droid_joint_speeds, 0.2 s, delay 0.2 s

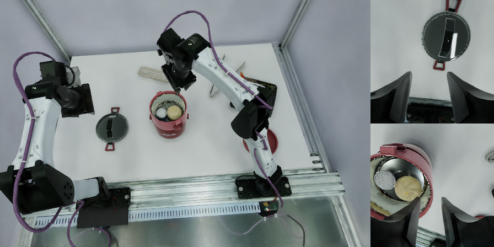R joints 40 124 133 -78 3 11, 348 -12 215, 32 19 -93, 49 -87 -1, 34. L joints 7 75 72 -58 0 0, 285 344 200, 47 6 -88, 13 -99 1, 54. Camera -151 -8 888, 46 -2 -89, -7 -100 -2

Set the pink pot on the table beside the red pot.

[0.00, 0.01, 0.02, -0.01, 0.00, 0.00, 0.62, 0.00, 0.00, 0.00, 0.00, 0.00, 0.00, 0.39]
